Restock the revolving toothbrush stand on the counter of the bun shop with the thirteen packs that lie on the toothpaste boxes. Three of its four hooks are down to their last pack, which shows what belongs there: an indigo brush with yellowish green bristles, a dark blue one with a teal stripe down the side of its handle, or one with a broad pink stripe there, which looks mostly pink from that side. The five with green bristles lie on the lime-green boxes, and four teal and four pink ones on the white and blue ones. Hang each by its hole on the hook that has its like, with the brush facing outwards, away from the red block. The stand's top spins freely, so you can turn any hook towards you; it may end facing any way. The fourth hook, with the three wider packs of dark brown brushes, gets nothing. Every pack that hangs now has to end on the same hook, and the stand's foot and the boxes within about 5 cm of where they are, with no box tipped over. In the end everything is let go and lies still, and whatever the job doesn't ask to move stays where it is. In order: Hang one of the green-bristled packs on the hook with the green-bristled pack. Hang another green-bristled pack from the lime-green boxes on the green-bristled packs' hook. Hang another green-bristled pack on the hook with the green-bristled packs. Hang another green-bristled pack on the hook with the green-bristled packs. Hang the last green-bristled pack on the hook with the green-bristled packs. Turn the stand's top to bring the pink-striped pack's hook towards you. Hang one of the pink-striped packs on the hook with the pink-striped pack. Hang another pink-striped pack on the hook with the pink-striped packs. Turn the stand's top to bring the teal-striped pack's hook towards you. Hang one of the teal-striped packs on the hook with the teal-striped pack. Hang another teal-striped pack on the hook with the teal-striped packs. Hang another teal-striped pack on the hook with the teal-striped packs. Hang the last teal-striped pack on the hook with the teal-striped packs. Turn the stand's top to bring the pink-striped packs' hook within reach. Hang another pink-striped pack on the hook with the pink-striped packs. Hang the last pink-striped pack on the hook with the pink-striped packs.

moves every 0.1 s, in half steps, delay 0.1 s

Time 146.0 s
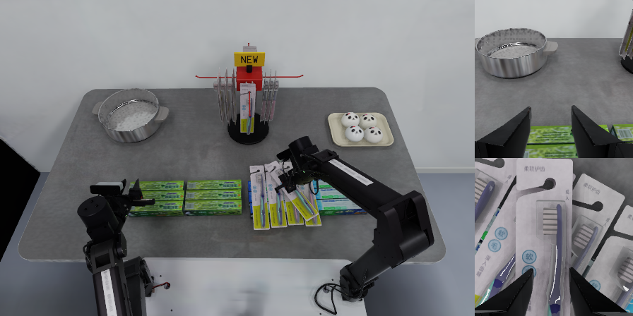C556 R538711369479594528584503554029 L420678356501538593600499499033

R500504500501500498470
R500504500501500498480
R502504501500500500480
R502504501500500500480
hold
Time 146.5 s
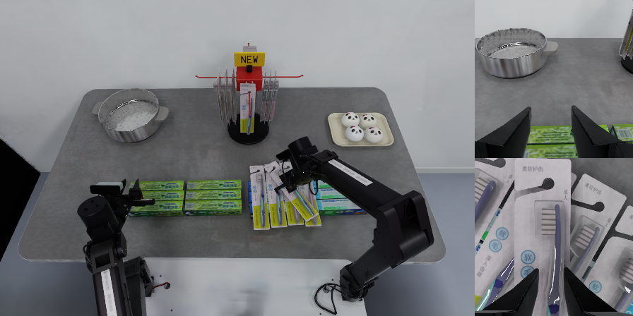C556 R538711368479594528584502554020 L420678356501538593600499499033

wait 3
R495466502506502500490
R488432504512506503490
R475420507523510507490
R467432508530516510490
R464446509535518510490
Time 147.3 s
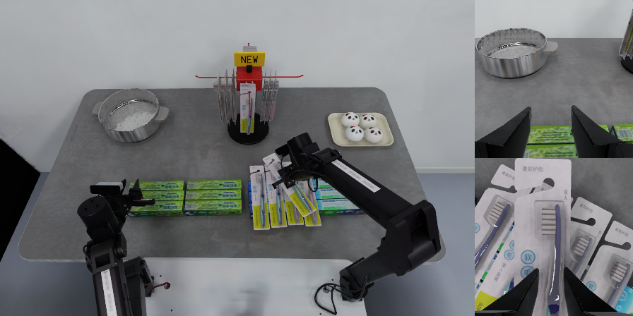C556 R535701370478590538586499552020 L420678356501538593600499499033

R464446514539520511490
R464446516539520511490
R463446518540520514490
R465448516540520514490
R465448516540522514490
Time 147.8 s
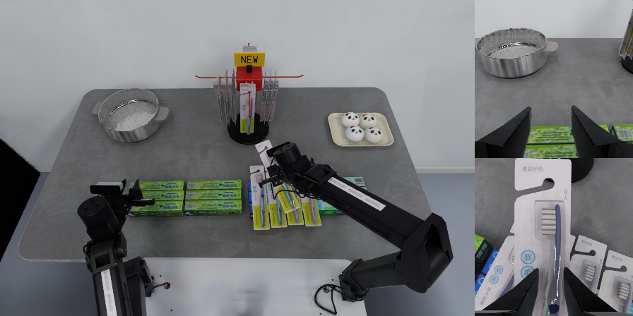C556 R526692371479574564592492539020 L420678356501538593600499499033

R465450516540522514490
R465452516542522514490
R465456516542520514490
R466456515542520514490
R466456515539520516490
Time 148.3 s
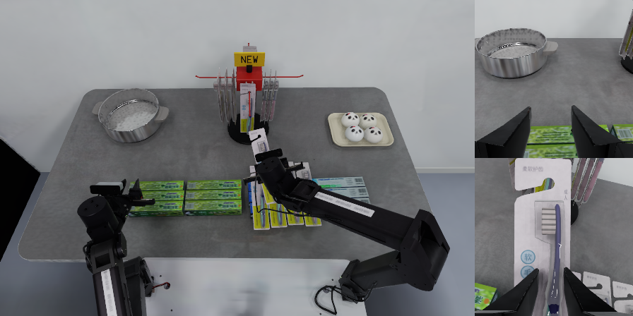C556 R517684374484549586597490524020 L420678356501538593600499499033

R466458515539520516490
R467462513541520516490
R470466510540520514490
R481472505527514509490
R490476513517508507490
